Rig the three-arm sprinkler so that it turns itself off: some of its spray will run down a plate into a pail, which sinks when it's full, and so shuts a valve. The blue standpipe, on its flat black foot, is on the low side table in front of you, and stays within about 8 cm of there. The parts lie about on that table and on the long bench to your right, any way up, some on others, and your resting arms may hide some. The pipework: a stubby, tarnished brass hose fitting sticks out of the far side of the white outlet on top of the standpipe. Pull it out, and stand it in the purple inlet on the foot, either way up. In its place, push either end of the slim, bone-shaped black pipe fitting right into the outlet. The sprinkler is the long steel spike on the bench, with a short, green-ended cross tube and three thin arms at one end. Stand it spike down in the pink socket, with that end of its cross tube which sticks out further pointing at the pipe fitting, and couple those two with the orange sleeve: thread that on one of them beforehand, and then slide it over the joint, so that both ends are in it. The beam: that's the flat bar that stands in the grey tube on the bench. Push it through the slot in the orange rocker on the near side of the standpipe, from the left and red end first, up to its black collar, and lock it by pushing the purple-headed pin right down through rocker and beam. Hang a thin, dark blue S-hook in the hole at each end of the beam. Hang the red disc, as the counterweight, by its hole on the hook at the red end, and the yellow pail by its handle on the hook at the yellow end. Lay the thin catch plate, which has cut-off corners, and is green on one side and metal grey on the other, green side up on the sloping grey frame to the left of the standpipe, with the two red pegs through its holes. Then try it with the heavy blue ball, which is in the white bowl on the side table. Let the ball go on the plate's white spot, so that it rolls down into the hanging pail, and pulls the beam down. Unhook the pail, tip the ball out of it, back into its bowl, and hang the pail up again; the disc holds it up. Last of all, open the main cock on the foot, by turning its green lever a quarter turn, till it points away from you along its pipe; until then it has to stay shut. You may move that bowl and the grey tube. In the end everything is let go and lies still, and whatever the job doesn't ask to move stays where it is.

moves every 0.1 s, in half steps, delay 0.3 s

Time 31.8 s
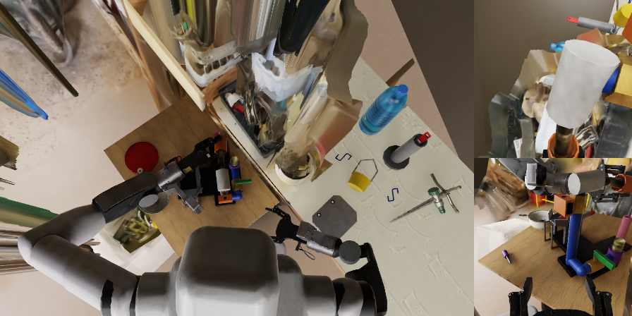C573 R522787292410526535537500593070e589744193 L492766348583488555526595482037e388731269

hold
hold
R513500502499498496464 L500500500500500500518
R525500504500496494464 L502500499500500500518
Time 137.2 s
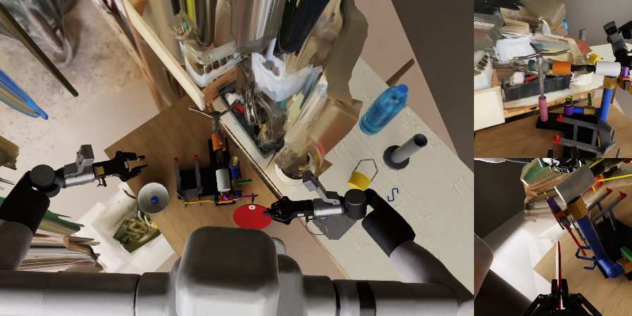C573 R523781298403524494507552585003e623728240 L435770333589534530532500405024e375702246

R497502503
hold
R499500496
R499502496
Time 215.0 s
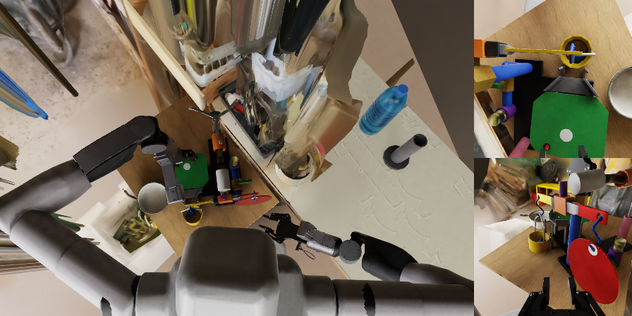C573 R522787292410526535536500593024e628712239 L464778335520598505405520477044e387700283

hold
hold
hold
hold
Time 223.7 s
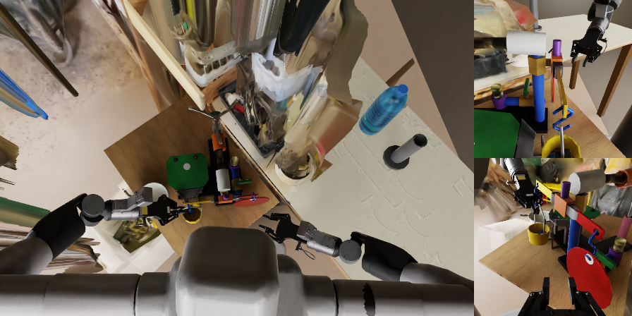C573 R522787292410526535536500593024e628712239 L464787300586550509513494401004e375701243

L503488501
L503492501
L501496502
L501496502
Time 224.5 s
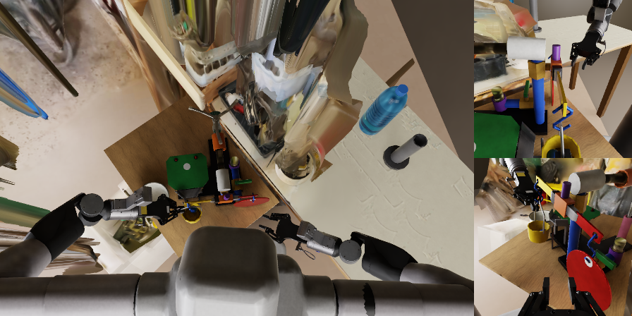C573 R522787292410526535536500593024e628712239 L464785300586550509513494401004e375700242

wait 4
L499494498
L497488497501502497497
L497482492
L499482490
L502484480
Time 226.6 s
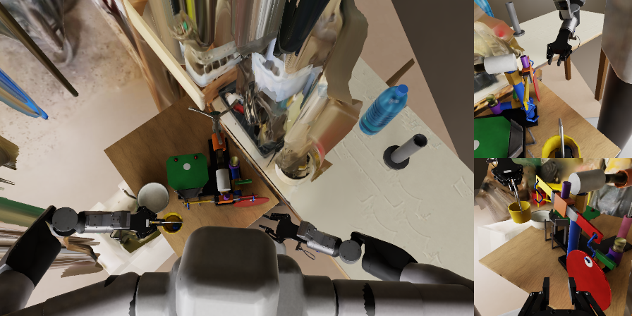C573 R522787292410526535536500593024e628712239 L449773290583556507499514401004e378692220

L436502565545522518497
L458508557539516514497
L473512552534514512497
L501526540528510507497
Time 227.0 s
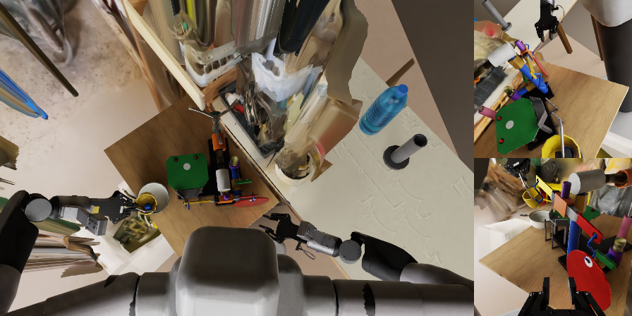C573 R522787292410526535536500593024e628712239 L431772301575564512477543413004e378694222

L524536538527506505497
L527530522518506502497
L522518514511504500497
L509510507
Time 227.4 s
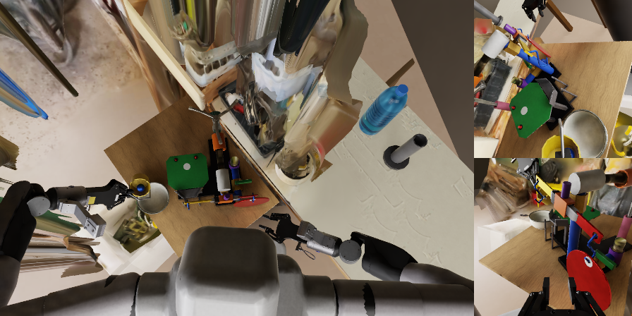C573 R522787292410526535536500593024e628712239 L427776311571567522466561428004e376697226

L504504501
hold
hold
hold
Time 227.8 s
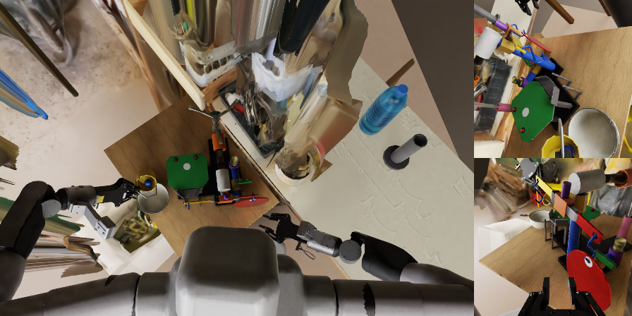C573 R522787292410526535536500593024e628712239 L430780314571566526464565433004e376698228

hold
L501504497507500502497
L502508495513500502497
L504514486525500506497
L504520480537500508497
L506522475541500507497
L506524475543498508497
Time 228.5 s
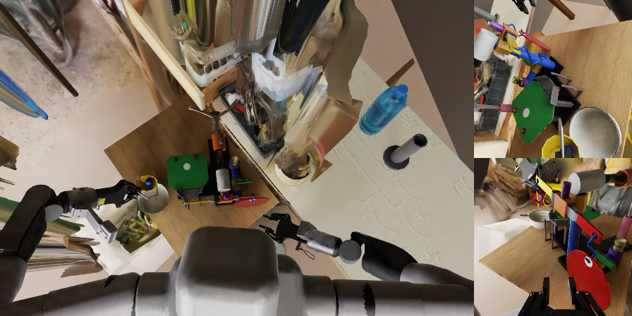C573 R522787292410526535536500593024e628712239 L431781313570565531462570440004e376698226

L507524477541498507497e507484478
L509524476536498507497e499476503
L507530472530500508497
L506528475528500507497
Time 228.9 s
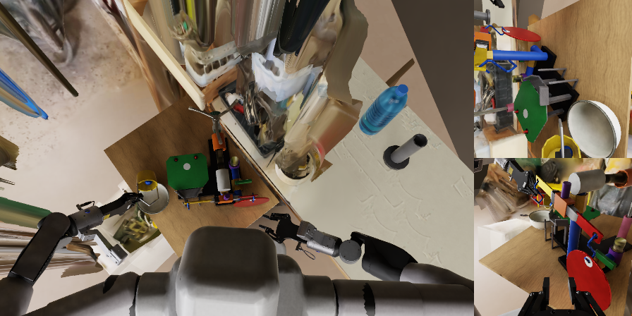C573 R522787292410526535536500593024e628712239 L431785310565557551456582465004e379698217

L504526482525500506497e487492543
L501526485525500506497e483494561
L505530477523502507497
L503532478524500509497
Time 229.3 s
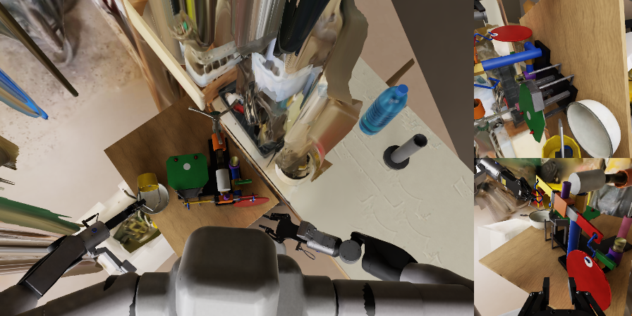C573 R522787292410526535536500593024e628712239 L432789307562545564451586486004e378696219

L502526482519500506497
L504522486512502504497e493512564
L499512492505502502497e496506544
L502512489
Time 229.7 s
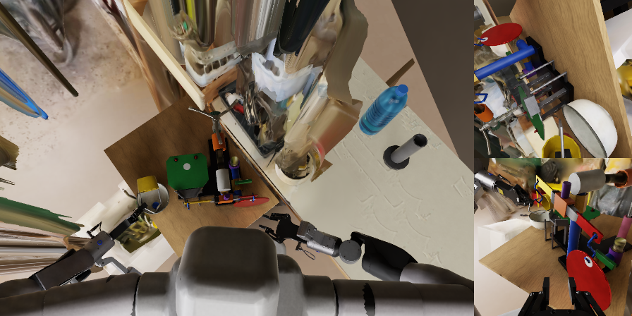C573 R522787292410526535536500593024e628712239 L433793305560534573447585504004e375697230

L498506494
L497504499
hold
L497502499
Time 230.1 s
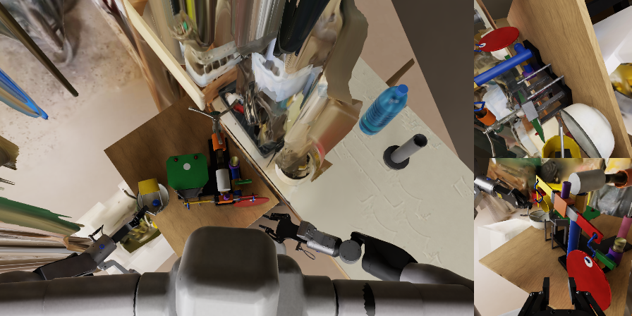C573 R522787292410526535536500593024e628712239 L433795304560532573446584508004e375699237

L497502499
L497502499
L497502499
L497502499
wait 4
L498498501494500500497
L497492503489500498497
L496476514474498492497
L496468520461498490497
L495454529456498490497e511460454
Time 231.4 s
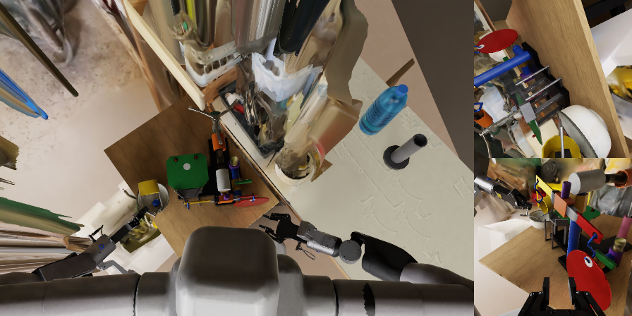C573 R522787292410526535536500593024e628712239 L433795303560535572446584504004e375697235

L494450532453500487497e510466475
L497456527449502486497
L493460530449500488497
L493458534451502487497
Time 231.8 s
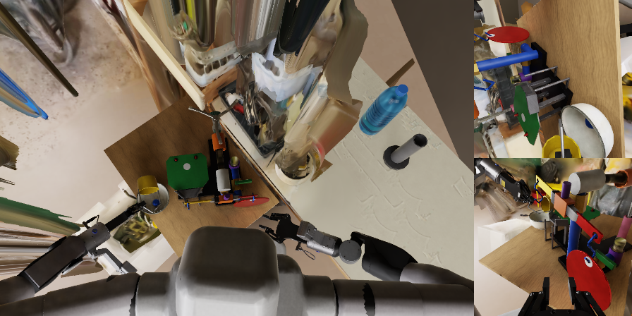C573 R522787292410526535536500593024e628712239 L432790306563551559453585476004e377691226

L493462536451502487497
L495466521462502488497
L494470500471504489497
L496470470468500486497
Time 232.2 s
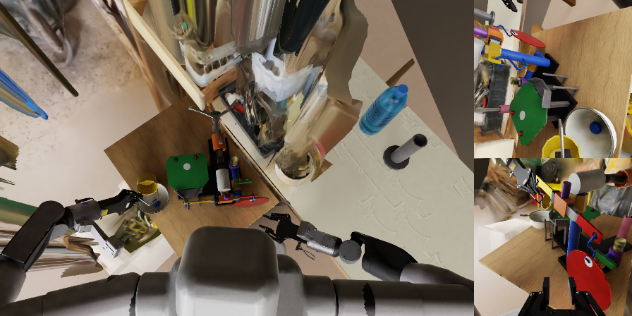C573 R522787292410526535536500593024e628712239 L431783310569564535462573443004e377691227

L501466453466498482497
L515472440460494482497
L528476440452488483497
L544484443448484484497
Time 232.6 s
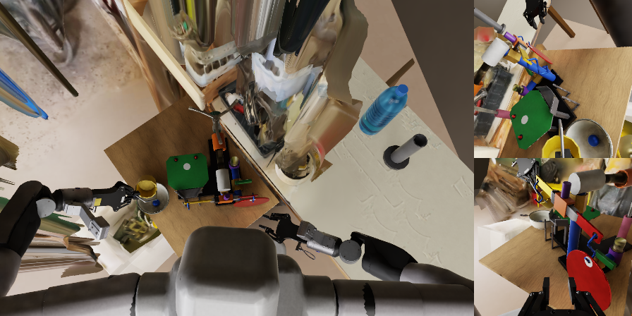C573 R522787292410526535536500593024e628712239 L431776308576562518469559426004e376691231

L552490448448482484497
L563498455450480485497e501480510
L569506461454480489497e500484513
L576518469459480491497
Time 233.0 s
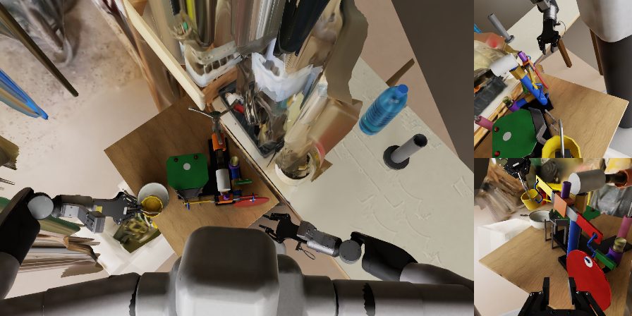C573 R522787292410526535536500593024e628712239 L437771297583556505484533407004e377687230

L578524479467480490497
L578530492478482493497
L573538502488484496497
L554528502494490496497
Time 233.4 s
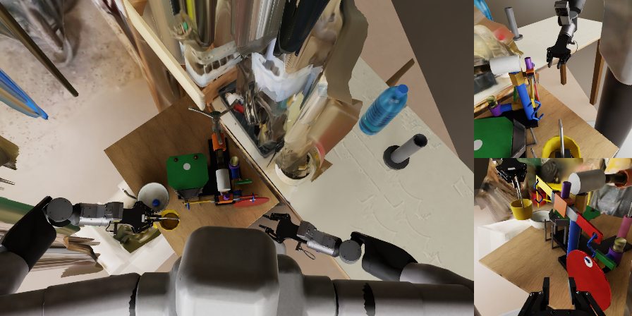C573 R522787292410526535536500593024e628712239 L451773291586551503501504400004e376686232

L535518498494494496497
L516510499
L509502497
hold
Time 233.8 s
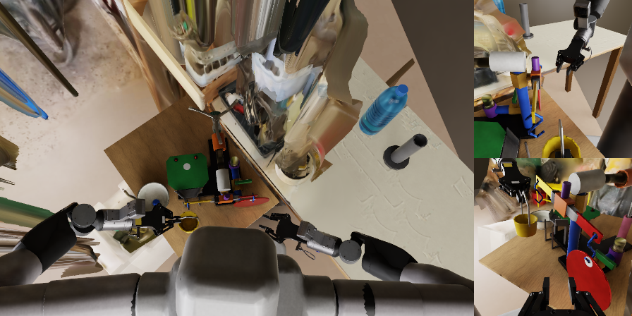C573 R522787292410526535536500593024e628712239 L463779292587548508511496401004e375691237

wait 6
L499500509
L495500517
L493500528503498501497
L491498535
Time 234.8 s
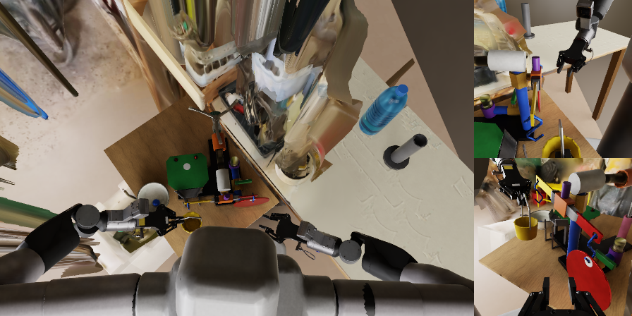C573 R522787292410526535536500593024e628712239 L464780292587548508512494401004e375692238

L493502530
L494508525
L496510518
L495510517
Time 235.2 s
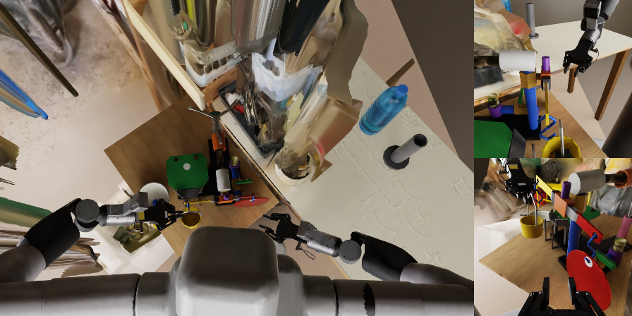C573 R522787292410526535536500593024e628712239 L463780296587548509513494401004e375694239

L497506510
L498502505
L499506503
L499512503
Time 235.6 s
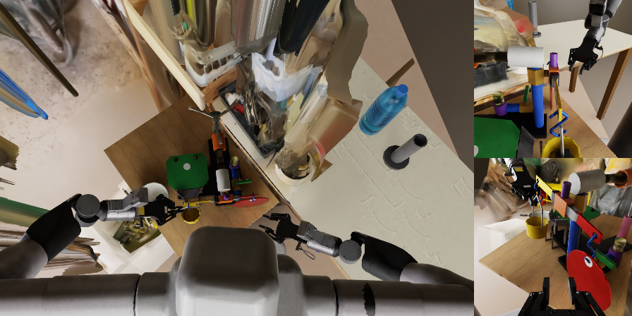C573 R522787292410526535536500593024e628712239 L463782299587548509513495401004e375697241

L499516503
L498516501
L498510501
L499504498
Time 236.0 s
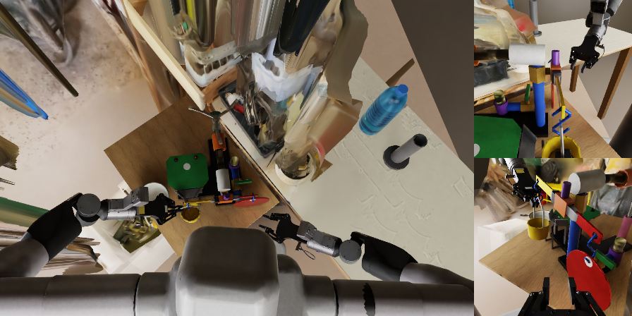C573 R522787292410526535536500593024e628712239 L463783300587548509513495401004e375698242

hold
hold
hold
hold
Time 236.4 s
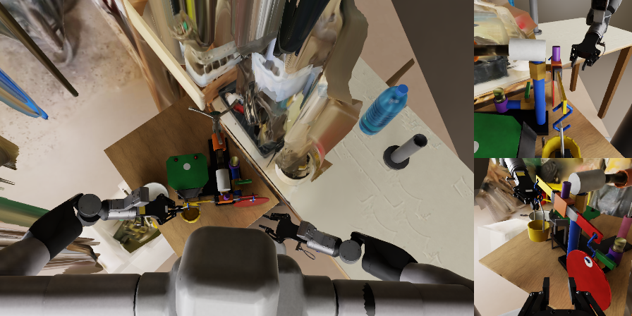C573 R522787292410526535536500593024e628712239 L463785300587548509513495401004e375699243

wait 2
R509492501504498499476 L500500500499498498515
R516486503508496497476 L500500500499498498515
R521478518517484488487 L498502501500500500512
R524472532527476480500
R519472555537470472500 L485494501
R510480560538466468500 L474486498
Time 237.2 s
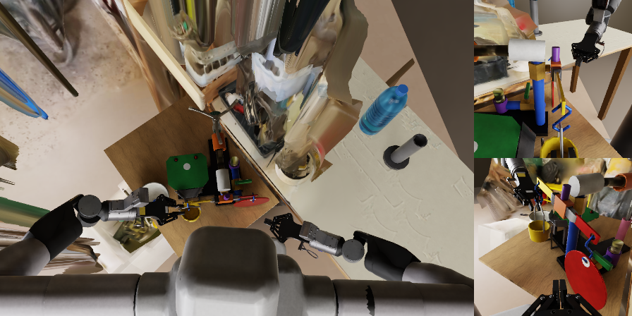C573 R524785292409527533533496594000e628710239 L463785300588547510514495401016e375699243

R502482567540466469500 L453472499
R496486567540466469500 L440460498
R491488567538466470500 L449464501
R487490566538466470500 L465470504
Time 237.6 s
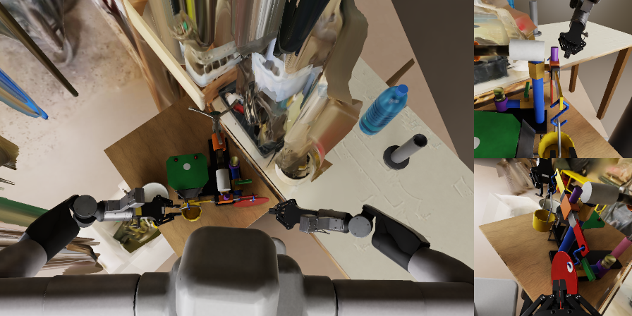C573 R527782300410539519507470595000e628708241 L459783299588547509513494401017e375696241

R482494565538466470500 L484482503
R479494562536464469500 L495494504
R475500557535464467500
R472504552533464467500
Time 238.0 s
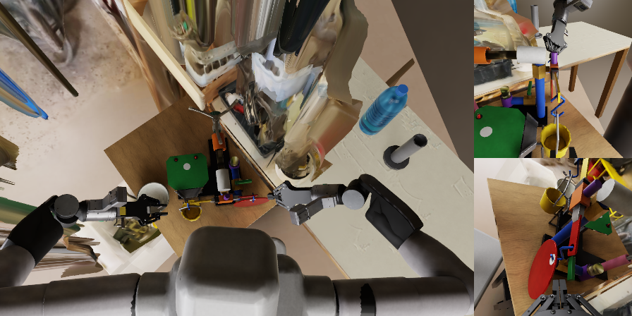C573 R526782311418557508472449581000e625719246 L451777298587548509514494401017e375691236

R466516537529462467500e450556575
R463522528525462464500e447542578
R461530503514470468500
R462536488507476472500
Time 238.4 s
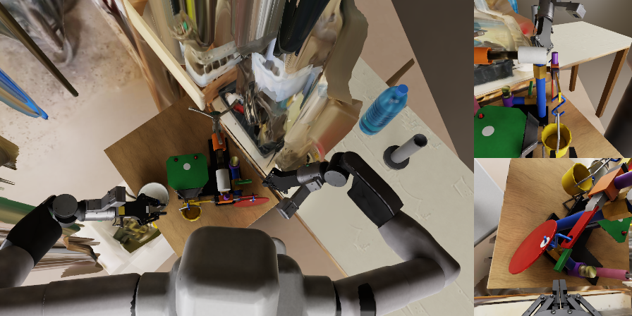C573 R522785321435576503439445557000e618732259 L451776299587548509514495401017e375690236

R473532484502484480500
R480522486500492487500e491484535
R493510492500498494500e503476522
R502502499
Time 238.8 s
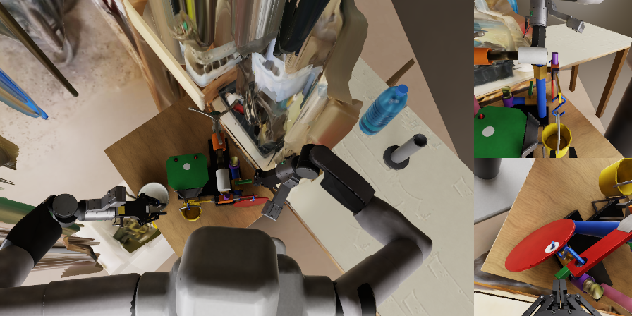C573 R516792321453589500418457537000e609738271 L451776299587548509514495401017e375690236

hold
hold
hold
R494512500
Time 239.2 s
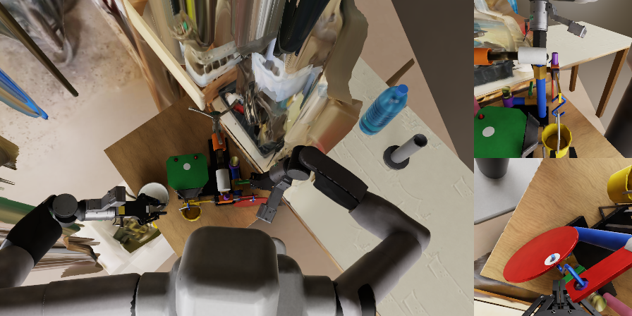C573 R515794320457590498415461535000e608736275 L451776299587548509514495401017e375690236

R489524498
R484536497
R481540500e491494518
R487526511504494501500e495482523
R500508525509486497500
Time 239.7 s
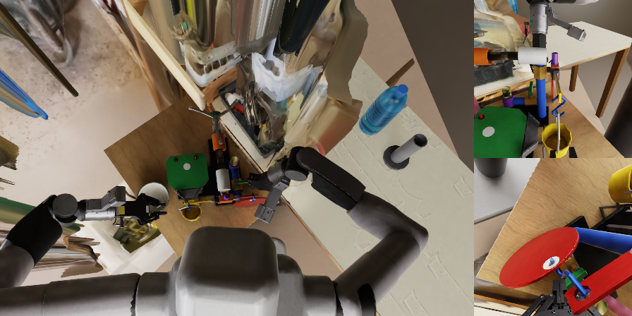C573 R513797320457590499415460535000e607737275 L451776299587548509514495401017e375690236

R502500529514482497500
R498500526516480499500
R498500524516478499500
R495498523516478497500e494484519
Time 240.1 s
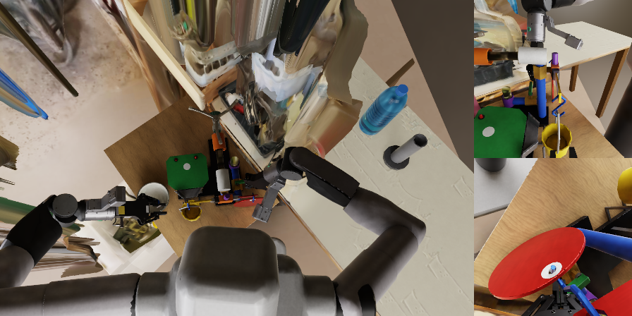C573 R511802323458591500413459528000e605736279 L451776299587548509514495401017e375690236

R491498522516480499500e495484521
R491496522516478499500
R488498521516478499500
R484496522516478499500
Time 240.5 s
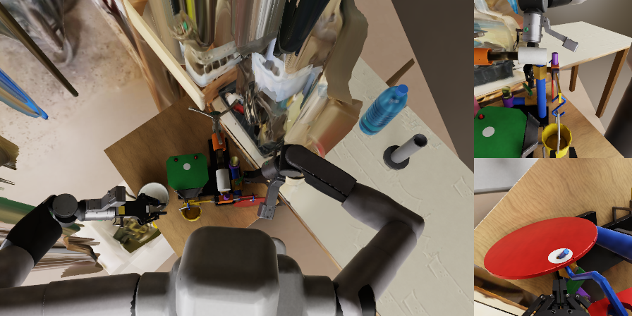C573 R510802327459591503410458509000e604734282 L451776299587548509514495401017e375690236

R481496517516478499500
R479496518516480499500
R481498511512484498500
R484498510508486499500
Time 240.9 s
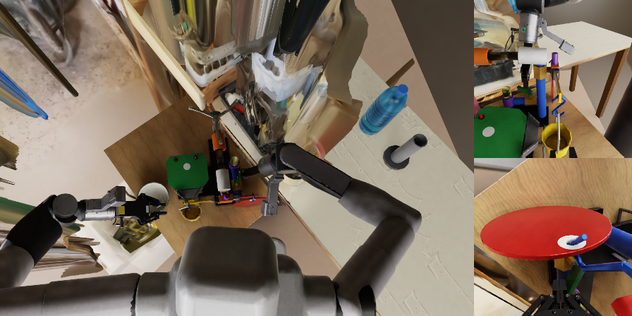C573 R508802331459591508409460490000e602733284 L451776299587548509514495401017e375690236

R489498506504492501500
R496498501
hold
hold
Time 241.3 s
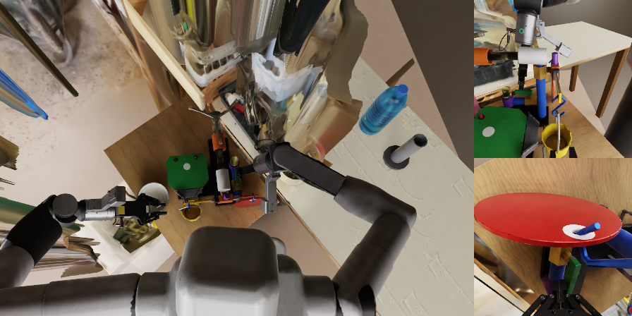C573 R505802334459591510410462477000e600733286 L451776299587548509514495401017e375690236

R508490499
R519482500
R529456498502500499530
R536432494502500499530
R533432480502500499523
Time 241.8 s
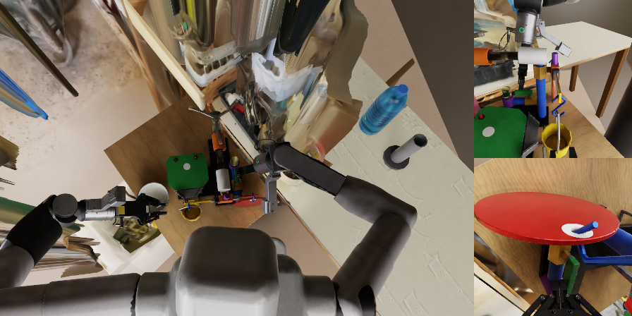C573 R505800333459590510411462476000e601733286 L451776299587548509514495401017e375690236

R532442465502500499506
R522460465
R517472475
R509486489
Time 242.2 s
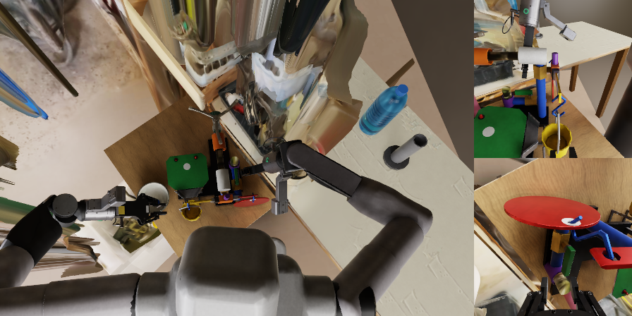C573 R511789329459591510411462476029e607727283 L451776299587548509514495401017e375690236

R504494499
hold
hold
hold
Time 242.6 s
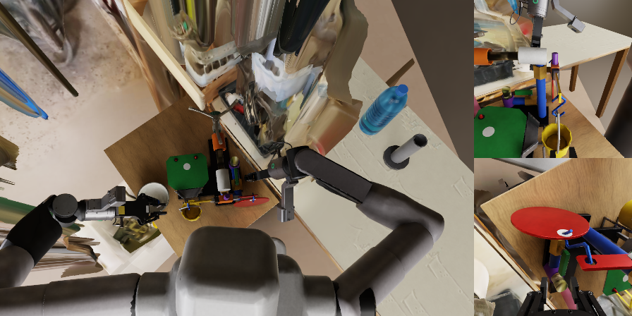C573 R514785325459591510411462476030e611724280 L451776299587548509514495401017e375690236

hold
hold
hold
hold
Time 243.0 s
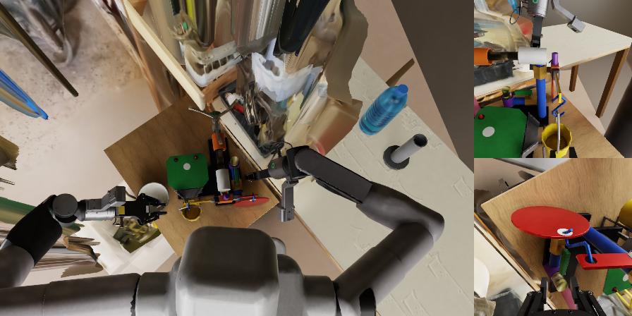C573 R514784325459591510411462476030e611724280 L451776299587548509514495401017e375690236

hold
hold
hold
hold
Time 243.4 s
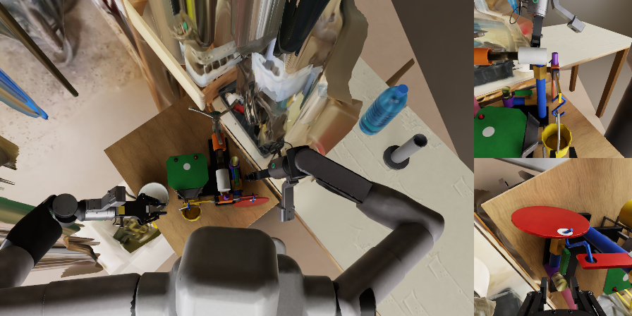C573 R514784325459591510411462476030e611724280 L451776299587548509514495401017e375690236

hold
